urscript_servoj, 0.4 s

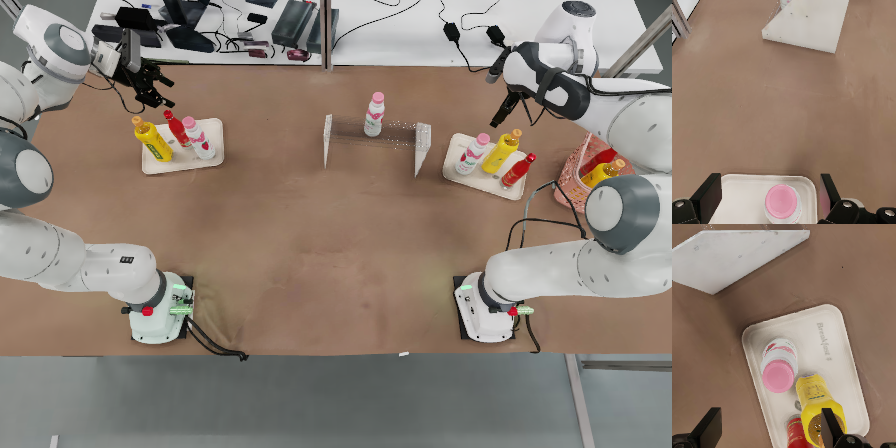R joints 7 -13 -8 -129 -1 117 -54, 483 -530 309, 1 2 -100, 81 -58 0, 75. L joints 0 -5 6 -124 -40 116 106, 543 460 320, 12 -59 -80, -98 -19 0, 75. Camera -201 -21 1158, 36 -2 -93, 0 -100 2
servoj([0.1292, -0.2191, -0.1460, -2.2483, -0.0180, 2.0352, -0.9415]) # right
rq_move(37) # right
servoj([0.0065, -0.0827, 0.1066, -2.1681, -0.7005, 2.0273, 1.8451]) # left
rq_move(38) # left

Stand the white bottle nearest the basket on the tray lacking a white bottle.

servoj([0.1277, -0.2296, -0.1376, -2.2229, -0.0386, 1.9911, -0.9251]) # right
rq_move(36) # left
